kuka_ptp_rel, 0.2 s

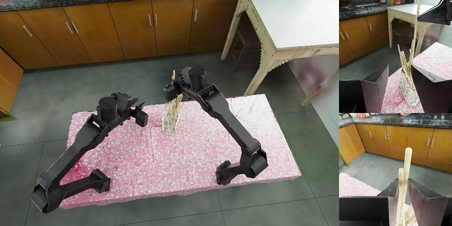R joints 32 82 89 -32 -1 4, 371 -78 369, 76 49 -42, 52 -85 -6, 12. L joints -40 63 68 -26 0 -1, 285 79 343, 72 -59 -37, -62 -78 2, 33. Camera -123 -29 989, 47 -2 -88, -6 -100 -1

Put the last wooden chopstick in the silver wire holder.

R: PTP_REL {A1 0.18, A2 -1.11, A3 -3.60, A4 2.48, A5 0.17, A6 0.08}
R: GRIP(9.2)
L: GRIP(32.9)
